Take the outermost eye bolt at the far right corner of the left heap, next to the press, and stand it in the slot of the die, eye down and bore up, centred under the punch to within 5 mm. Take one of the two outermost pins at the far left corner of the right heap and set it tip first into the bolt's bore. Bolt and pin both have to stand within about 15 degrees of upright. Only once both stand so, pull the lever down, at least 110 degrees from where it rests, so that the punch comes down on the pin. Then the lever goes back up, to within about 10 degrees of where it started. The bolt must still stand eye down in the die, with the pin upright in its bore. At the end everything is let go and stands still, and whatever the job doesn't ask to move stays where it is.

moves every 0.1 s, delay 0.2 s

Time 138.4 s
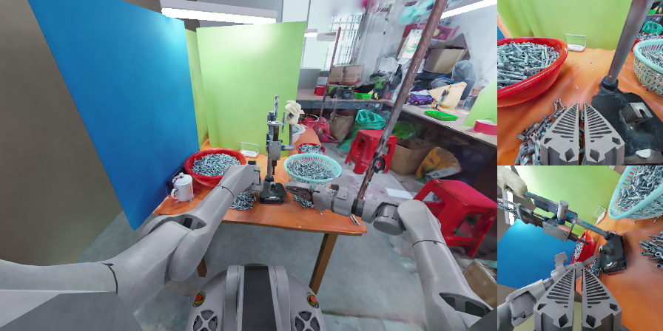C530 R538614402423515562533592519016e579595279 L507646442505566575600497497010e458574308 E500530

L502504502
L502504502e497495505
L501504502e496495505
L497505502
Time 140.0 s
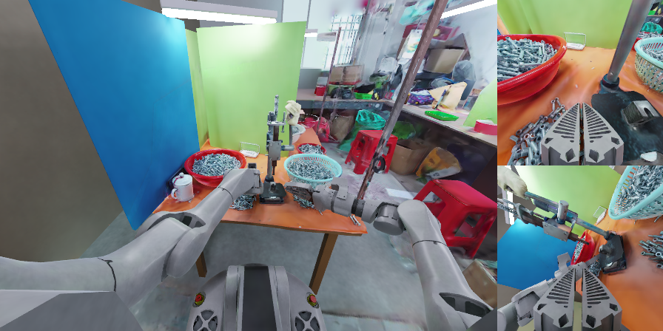C530 R538614402423515562533592519016e579595279 L508648443505565575600496496005e457572309 E500530

L499497500
L499493500
L499494506
L499497512
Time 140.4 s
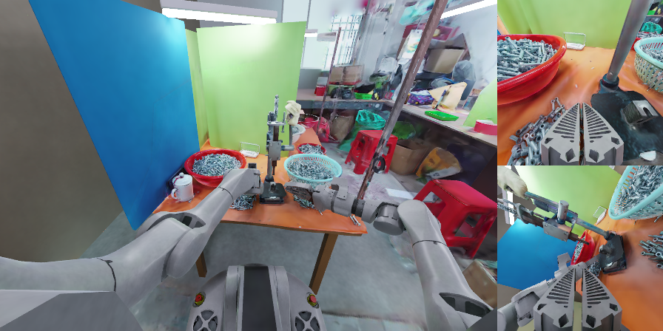C530 R538614402423514562533592520016e579595279 L508648442505566575600497496005e457571309 E500530

L500495516500499500500
L501494518
L501496513
L500499507
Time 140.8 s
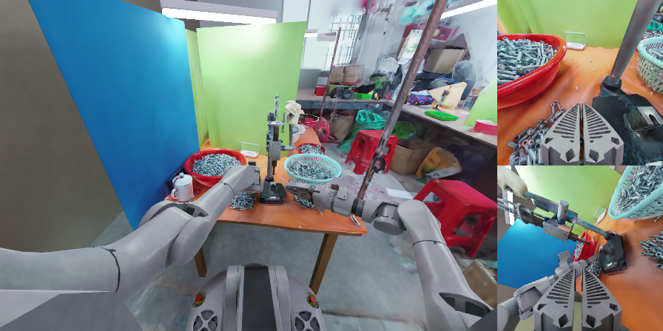C530 R538614402423514562533592520016e579595279 L508648446505567575600497497005e459567312 E500530

L500499503501499500514
L500498502501499500510
L501498501500500500507
L502499501
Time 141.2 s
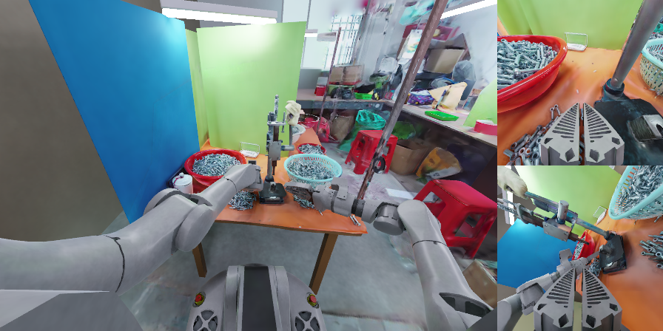C530 R538614402423514562533592520016e579595279 L507648448504566575600497498011e461562315 E500530

L502499501
L502498500
L503497497505503499500
L503496494508504499500
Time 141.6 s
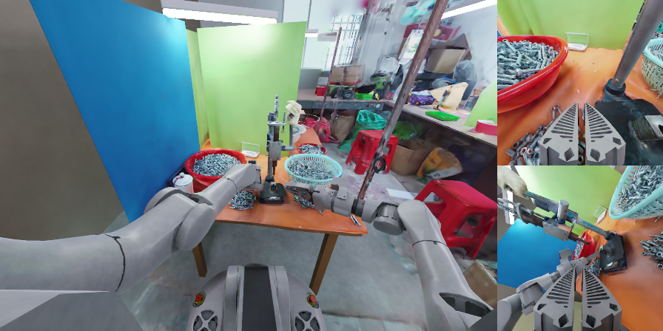C530 R538614402423514562533592520016e579595279 L507648448503566575600497498014e461563315 E500530

L500501492506503499500
L499504492505503500500e484518487
L500502493506504500500e484516487
L499502493506504499500
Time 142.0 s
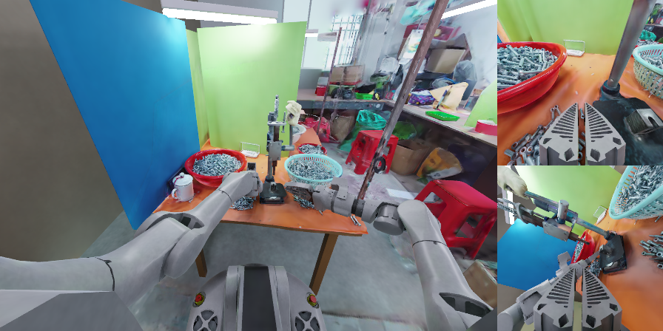C530 R538614402423514562533592520016e579595279 L508646447507559580600497493014e456573309 E500530

L500502492506504499500
L500502493506503499500
L499502496504502500500
L499501498
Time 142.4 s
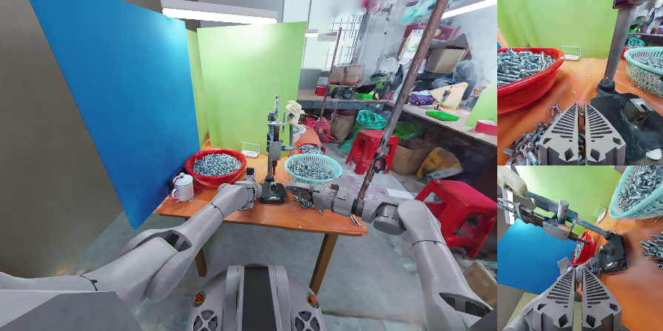C530 R538614402423514562533592520016e579595279 L509646444513552584599496488014e451578304 E500530

hold
L500498501
L500498501
L500498501
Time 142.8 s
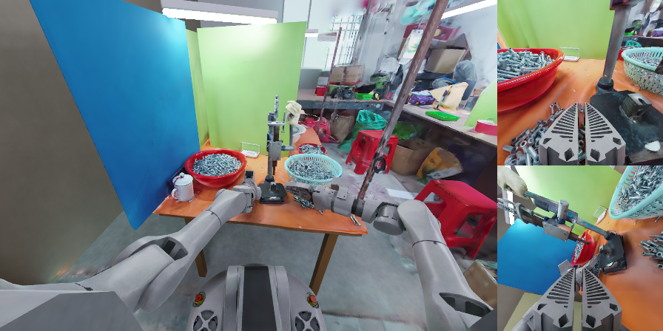C530 R538614402423514562533592520016e579595279 L509647443514550585599497486014e449580302 E500530

L500498501
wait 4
L500502500
L500504500500502500500
L501505499500503500500
L501506498499504500500
L500505498
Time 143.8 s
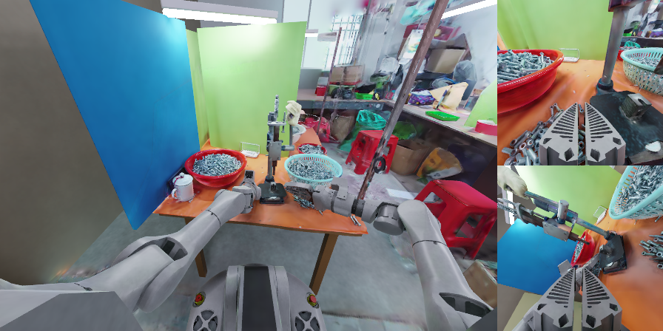C530 R538614402423514562533592520016e579595279 L509647443515550586599497485014e449580302 E500530

L500504498
L501502499
L501502499
L501502499
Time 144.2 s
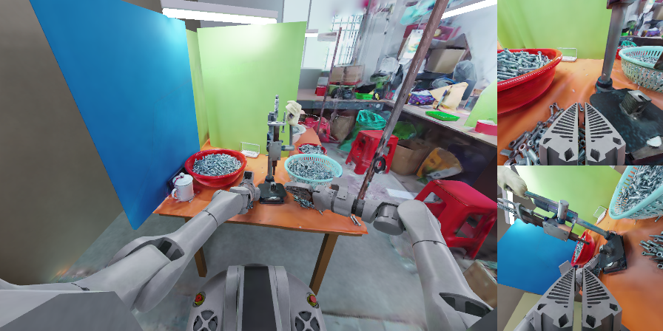C530 R538614402423514562533592520016e579595279 L509648443517550585598497482014e447580301 E500530

L501502499
L501502499
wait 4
L501501498
L500501498
L500501499
L500501499500500500495
L500501499500500500495
L500501500500500500495
hold
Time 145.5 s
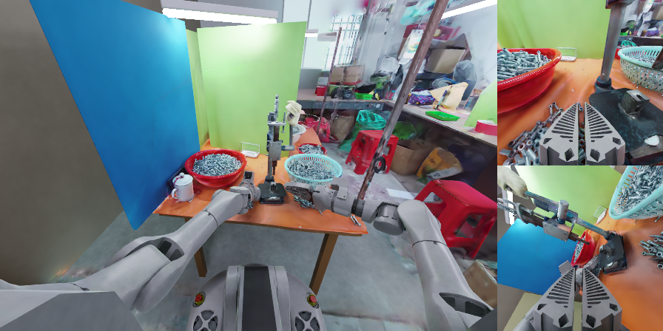C530 R538614402423514562533592520016e579595279 L509648443517550585598497482011e447580301 E500530

hold
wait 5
L500490499
L500480499
L499474497503504499500
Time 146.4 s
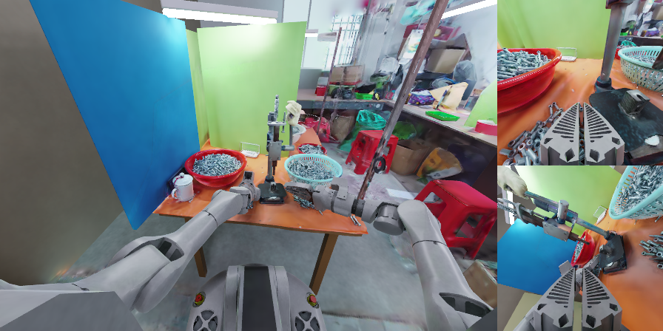C530 R538614402423514562533592520016e579595279 L509648442518550584598497481008e446580301 E500530

L499476494504508498500
Re511500494 L498483488505512498500
Re513500493 L499485485507515498500
R498505504 L499487483507516498500
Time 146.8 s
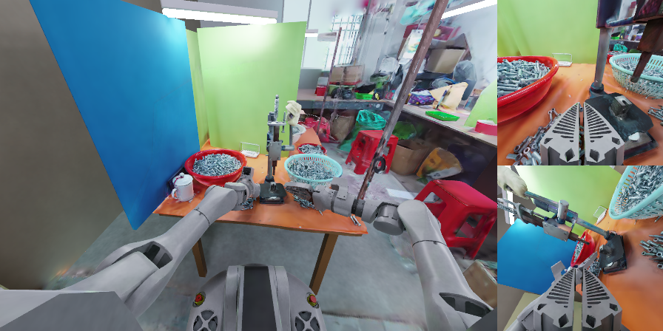C530 R537614402422514561532593520016e579594279 L511639440526547584596495473008e440582298 E500530

R485502506500498500500 L499487483507516498500
R480501509 L500486484508516498500
R482498511501498500500 L500486484508516498500
R481498510501498500500e505496507 L500485484508517498500
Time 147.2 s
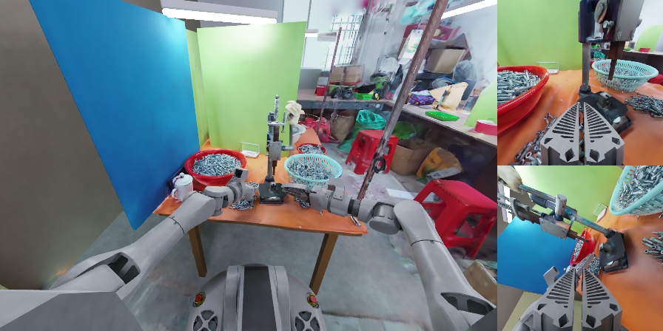C530 R535616403422515560533592519016e581594279 L513634432547539579587495451008e427582293 E500530

R481497510501498501500e506495508 L499485484508517498500
R486499511500498500500 L498486485508516498500
R484499511 L499485486508516499500
R491497508 L500484486508516499500
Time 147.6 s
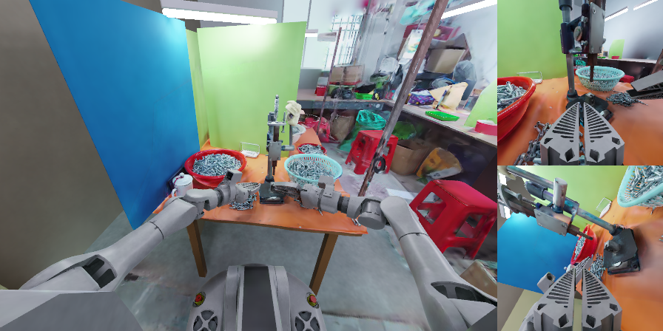C530 R527617406420515558533592521016e580593282 L515629424567529569573496431008e419579291 E500530

R496498504 L501483486509517498500
R500499502 L501485487508515498500
L501486490507513499500
Re509499499 L502488492506510499500
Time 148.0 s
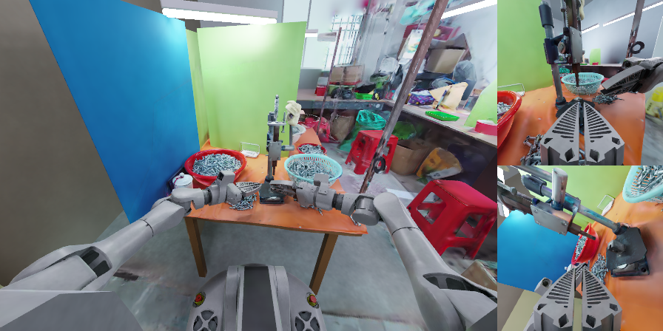C530 R524616408419515557532592522016e579592284 L516624416582520554555501416008e418575294 E500530

Re510499498 L502491498504506500500
R503501502 L503493497503505500500
L503492496503506499500
L502493496503506499500
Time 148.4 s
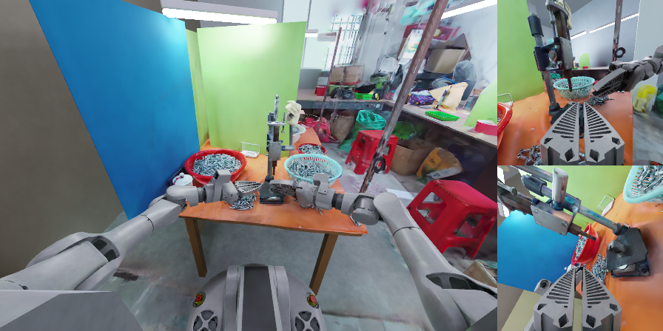C530 R524616408419515557532592522016e581592284 L516621413588516544544505410008e420572299 E500530

L502492497504505499500
L502491497504505499500
L503491496503505499500
L503492499502504499500
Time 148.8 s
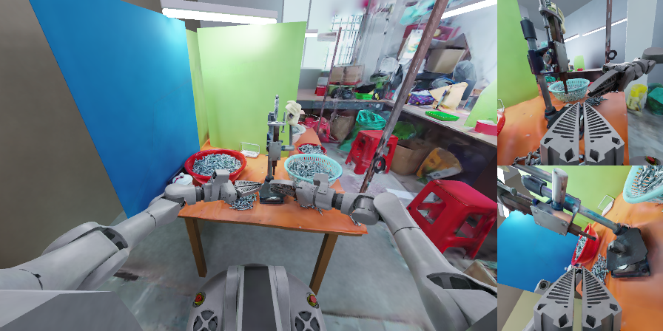C530 R524616408419515557532592522016e581592284 L516620410592514538537507407008e424570303 E500530

L502494500
Re505499500 L502495502e500500500
Re505499500 L501496501
R503501500 L502501499
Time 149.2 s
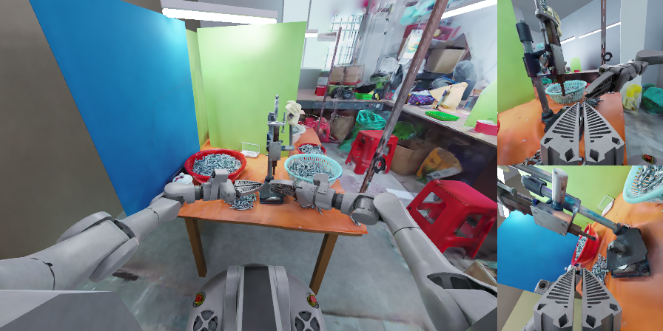C530 R523616408419515557532592522016e581592284 L517618409593512534533508406008e427568307 E500530

L501502499
hold
hold
hold
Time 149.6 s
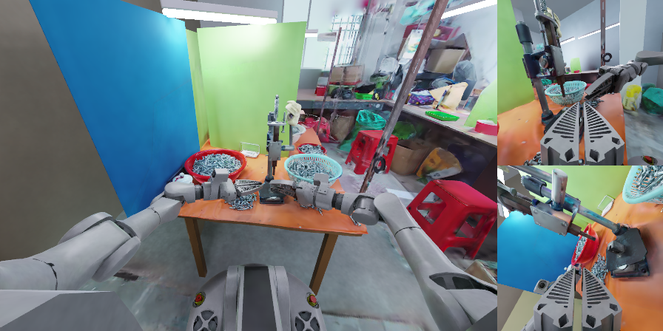C530 R524616408419515557532592521016e582592283 L517618409593512534533508406008e427568306 E500530

hold
hold
hold
hold
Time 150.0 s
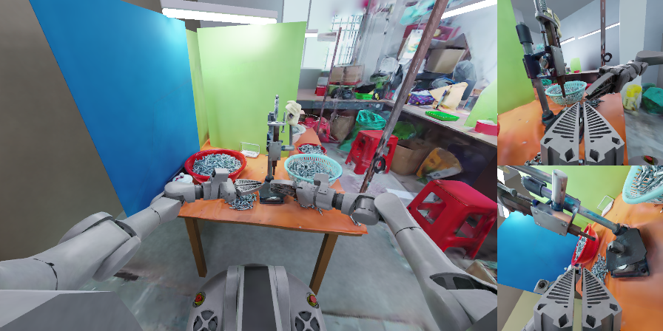C530 R524616408419515557532592521016e582592283 L517618409593512534533509406008e427568306 E500530

hold
R493502506 Le497502497
R488503510 Le497502497
R488502512 L501502498
R493499509 L500503499
R494499507
R494499507
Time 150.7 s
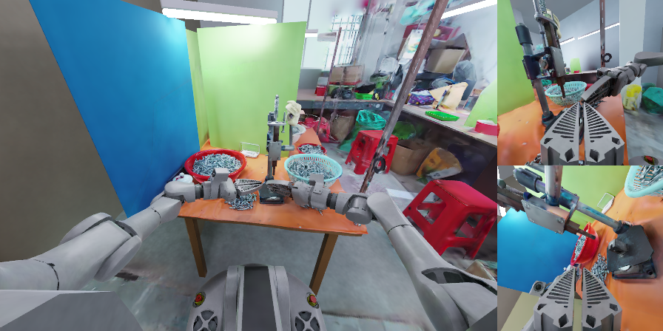C530 R520618410419515557532592521016e580591285 L517618409593512534533509406008e427569306 E500530

R494499507 L501498500
R494499507
R496499505
R496499504 L498501501
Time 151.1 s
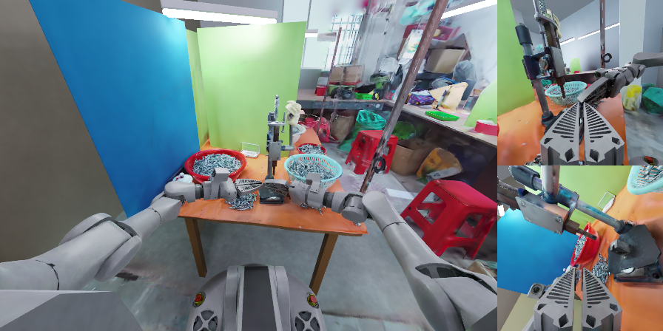C530 R518618412419515557532592521016e579590287 L518618409593512534533509406008e427569306 E500530

R496499505
R495499505
R497498504
R499498503
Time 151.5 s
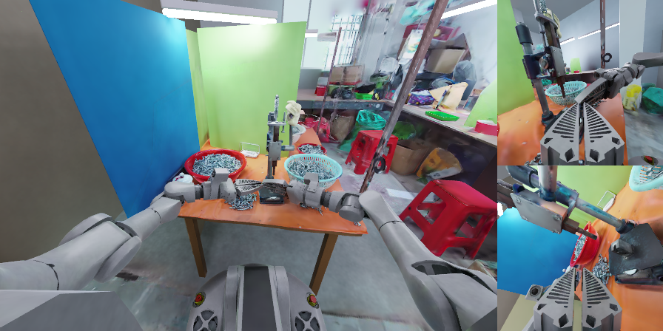C530 R516618414419515557532592521016e578590288 L517618409593512534533509406008e427569306 E500530

R499498502501500499495
R499498502501500499495
R500499502501500499495
R500501501500500500495
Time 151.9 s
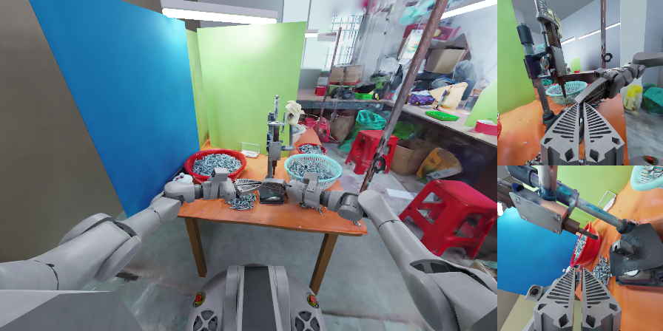C530 R516618414419515557532592521013e578590289 L517618409593512534533509406008e427569306 E500530

R500499501500500500495
R501500501500500500495
hold
hold
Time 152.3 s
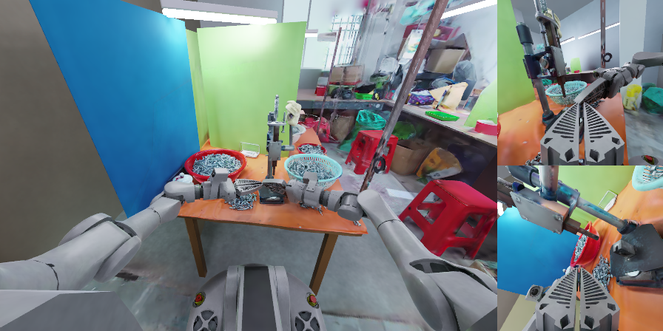C530 R515618414419515557532592522005e578590289 L517618409593512534533509406008e427569306 E500530

R501500501500500500507
hold
hold
hold
L501500499500500500518
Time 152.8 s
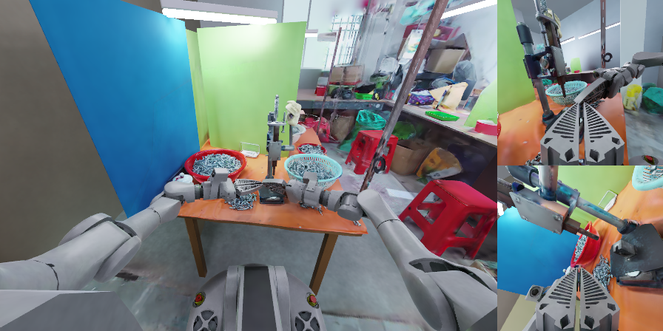C530 R515618414419515557532592521005e578589289 L517618409593512534533509406008e427569306 E500530

L501500499500500500518
L500501500500500500511
L499501502
hold
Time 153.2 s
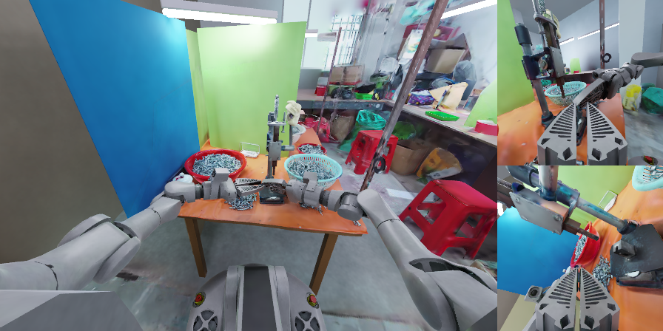C530 R515618414419515557532592521005e578589289 L517618409593512534533509406024e427569306 E500530

Le497502497
Le497502497
hold
L500502499
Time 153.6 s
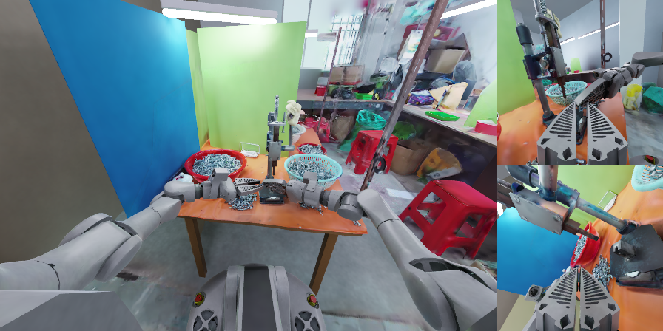C530 R516618414419515557532592521005e578589289 L517618409593512534533510406025e427569306 E500530

R508498494 L493500499500497500500
R517497488500501499500 L487500498500496500500
R517500488501502495500 L488508504496494502500e481507483
R512505491501503492500 L493512513494492503500e487503490
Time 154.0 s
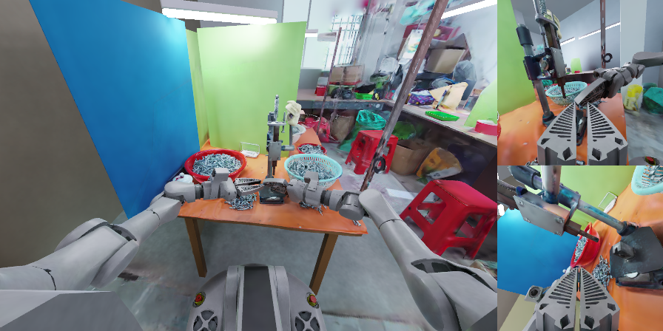C530 R518617414420515558533592522005e578590288 L517618409593512535534510406025e425571303 E500530

R506505498503505488500 L498516520492491505500
R503506502504507486500 L501518523491490505500
R501505505505508485500 L503519524491491505500
R503506506504508484500 L504520525491491505500
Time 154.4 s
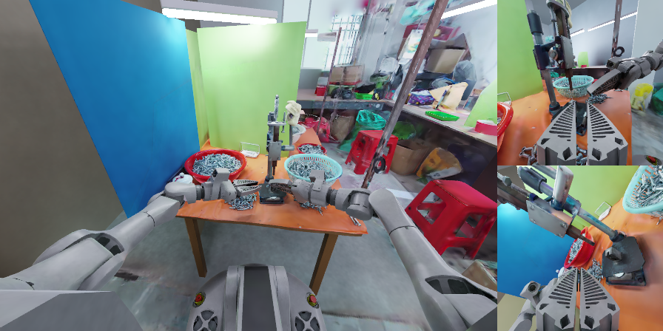C530 R523618413426523563547585523005e580593281 L515623414588520544544503410025e421572300 E500530

R502505506504508484500 L503510517495494503500
R500505505505507484500 L501501507
R500504505505507485500 L499499502
R502504506505508485500 L499499502
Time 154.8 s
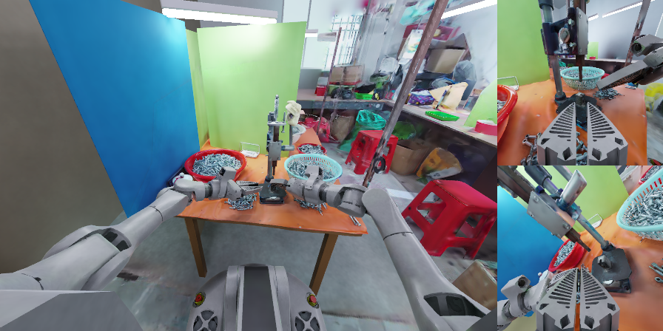C530 R525620417441534573568570522005e575597275 L516629421582529549552496415025e423572301 E500530

R502504506505508484500 L498500502
R502504506505508484500 L498500502
R502503506505508485500
R502503506505507485500
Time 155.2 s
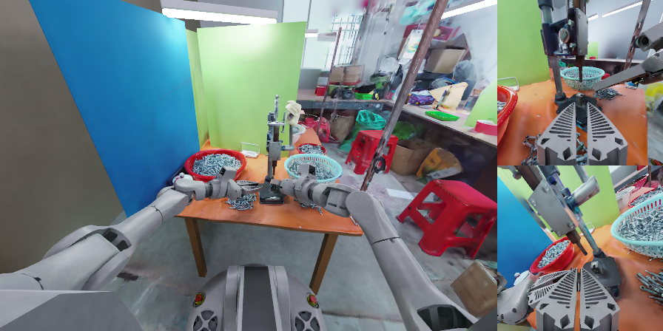C530 R527622420458541581584551518005e571599270 L516629422582529550553497415025e423572301 E500530

R502504507505507485500
R503503507505508484500
R501500505503505491500
R501499505502504493500
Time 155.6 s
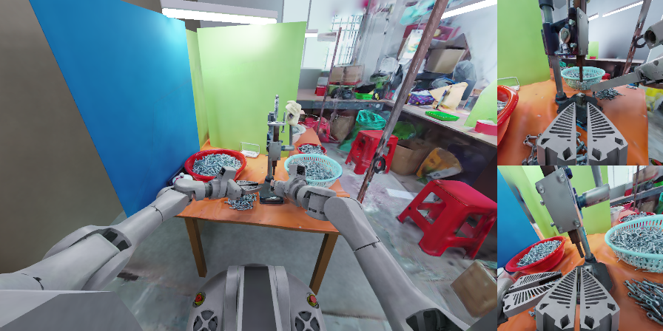C530 R529624423477542588595529511005e567600268 L516629422582529550553497415025e423572301 E500530

R505502506503506490500
R501502505503505490500
R502501505503505491500
R503501506503506490500
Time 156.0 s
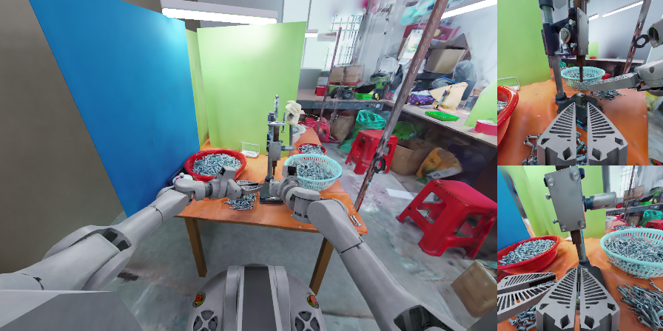C530 R530625425489541591599515506005e564600268 L516629422582529550553497415025e423572301 E500530

R501502505503505490500
R500500504502503494500
hold
hold
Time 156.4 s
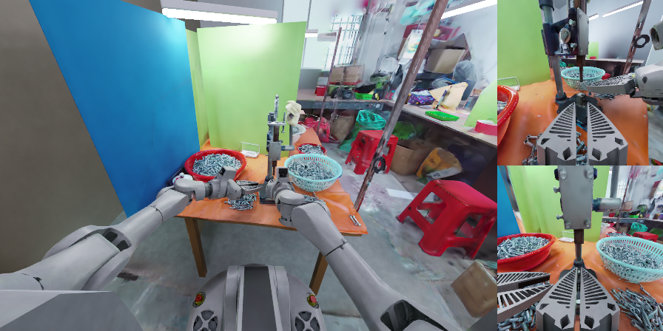C530 R531626427500538593600502499005e561599269 L516629422582529550553497415025e423572301 E500530

hold
hold
R499502506
R499503513
R498503516
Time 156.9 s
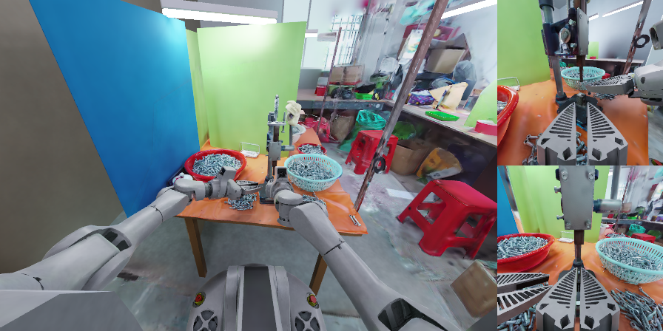C530 R531626428501537593600501498005e560599270 L516629422582529550553497415025e423572301 E500530

R498501514
R498501512
R498502507
R498503503
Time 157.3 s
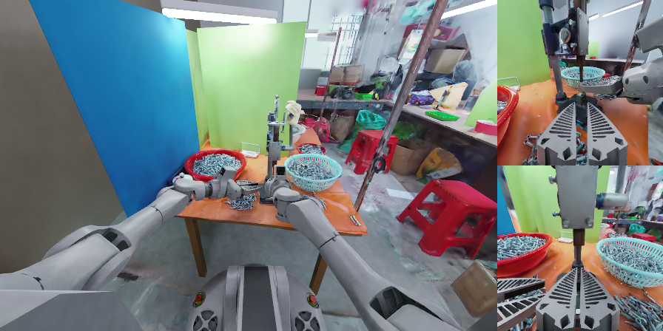C530 R531627433501537593600501498005e559598273 L516629422582529550553497415025e423572301 E500530

R498504500
R499504500
R499503500
R500503500
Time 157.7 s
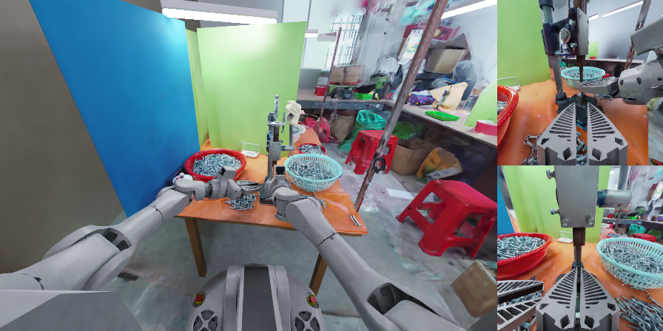C530 R531628435501537593600501498005e559597274 L516629422582529550553497415025e423572301 E500530

R500503499
R501503499
R502503499
R502503499
R501504499
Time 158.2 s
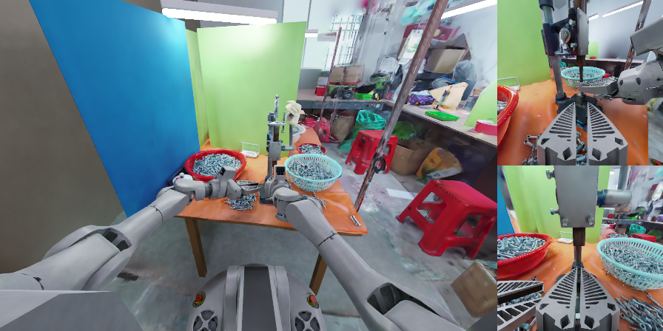C530 R531628435501537593600501498005e559597274 L516629422582529550553497415025e423572301 E500530

R500505499
R499505499
R498504499
R498503499
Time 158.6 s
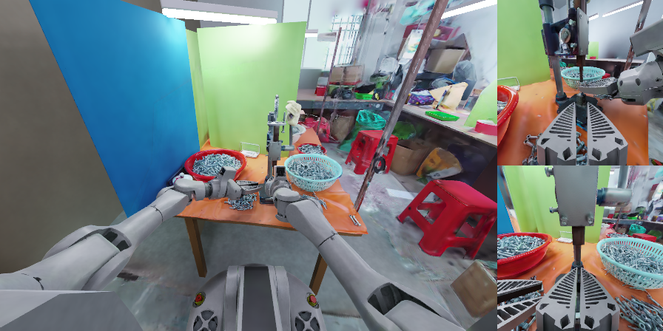C530 R532628435501537593600501498005e559597274 L516629422582529550553497415025e423572301 E500530

R499502499
R499502499
R499502499
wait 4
R499502501498500500500
R500504502497500500500
R500505503497500501500
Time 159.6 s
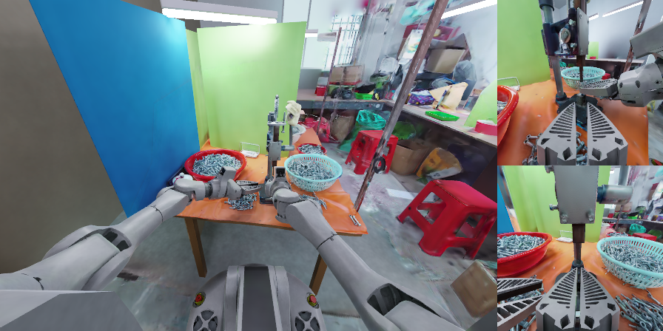C530 R531629435501537593600501498005e559597274 L516629422582529550553497415025e423572301 E500530

R500504504
R500503504
R500501504
R500499503
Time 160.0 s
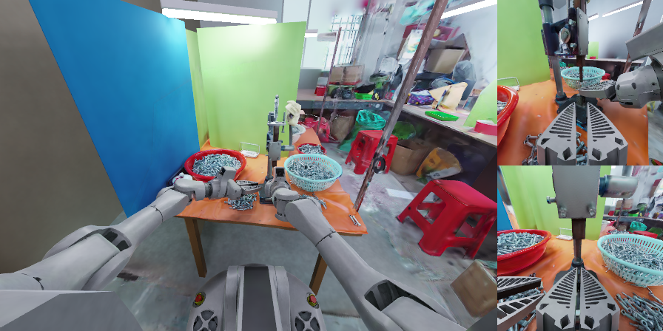C530 R531631435501540592600501498005e558597276 L516629422582529550553497415025e423572301 E500530

R500499502
R500499501499500500514
R500499501499500500512
R500499501499500500507
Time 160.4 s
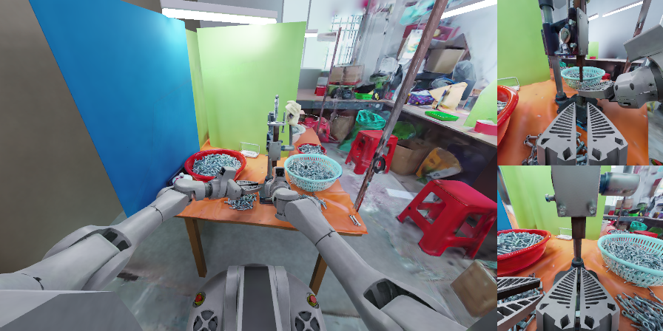C530 R531632436501540592600501498007e558596276 L516629422582529550553497415025e423572301 E500530

hold
hold
hold
hold
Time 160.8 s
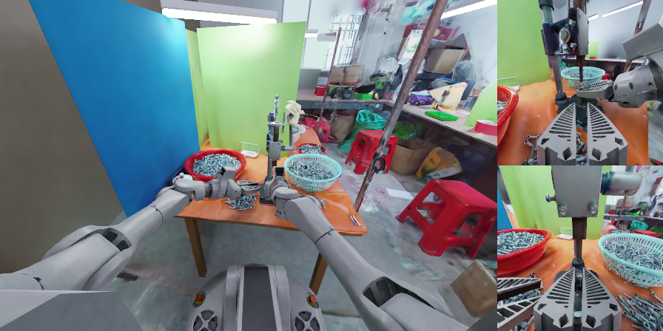C530 R531632436501541591600501499015e558596277 L516629422582529550553497415025e423572301 E500530

hold
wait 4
R501498490
R501495480
R505501477498498500500
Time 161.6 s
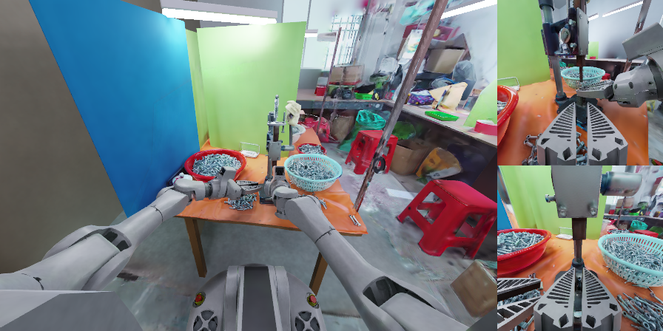C530 R531631436501540591600501498015e558596276 L516629422582529550553497415025e423572301 E500530

R508506480496496499500
R516510489493492498500
R521512495490489497500
R529511501489488496505
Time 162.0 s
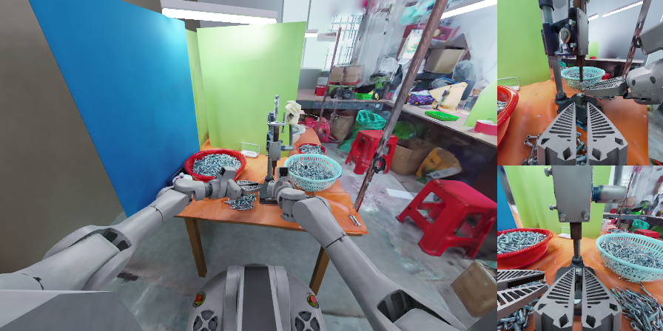C530 R533630429497544590600501502015e563598273 L516629422582529550553497415025e423572301 E500530

R529509504489487496505
R531510505489487495506
R533510506488487495500
R523504505493493497500
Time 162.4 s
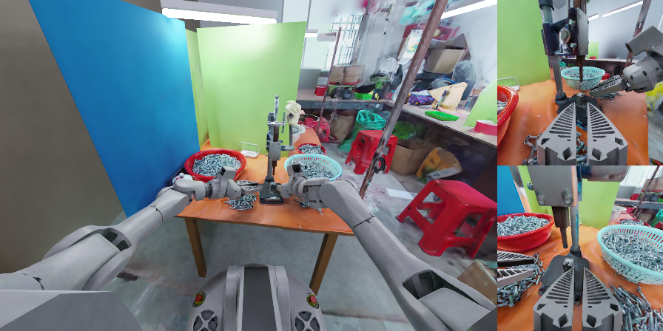C530 R542635428484557580598499520019e576594281 L516629422582529550553497415025e423572301 E500530

R521502505494494497500
R515508501493492498500
R522506504493493497500
R515502504496496498500
